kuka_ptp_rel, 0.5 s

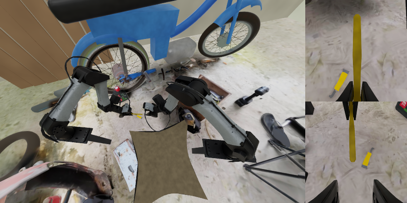R joints 52 159 72 38 -29 -28, 236 30 245, -2 75 -66, 100 2 -1, 39. L joints -26 162 46 51 39 53, 227 174 207, 2 -71 -70, -100 -5 2, 10. Camera -43 -76 937, 49 9 -87, 10 -99 -5

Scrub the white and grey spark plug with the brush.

R: PTP_REL {A1 -0.01, A2 -0.13, A3 -0.16, A4 -0.02, A5 -0.02, A6 -0.02}
R: GRIP(37.8)
L: GRIP(0.0)
